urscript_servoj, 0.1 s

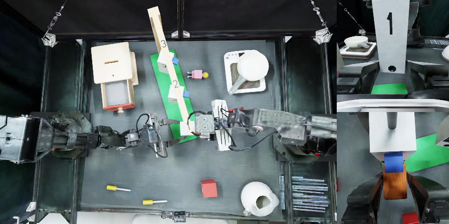R joints -10 -12 34 17 32 -23, 28 -73 164, -6 59 -81, 100 6 -3, 36. L joints -5 12 49 -20 -57 10, 22 -8 137, 19 -97 -12, -98 -19 0, 43. Camera 3 2 851, 11 5 -99, 1 -100 -5
servoj([-0.1698, -0.2101, 0.5961, 0.2968, 0.5652, -0.4094]) # right
rq_move(115) # right
servoj([-0.0856, 0.2058, 0.8486, -0.3534, -0.9920, 0.1781]) # left
rq_move(88) # left

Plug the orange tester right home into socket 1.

servoj([-0.1539, -0.2012, 0.5780, 0.2849, 0.5446, -0.3814]) # right
rq_move(157) # right
servoj([-0.0861, 0.2055, 0.8486, -0.3537, -0.9916, 0.1789]) # left
rq_move(130) # left
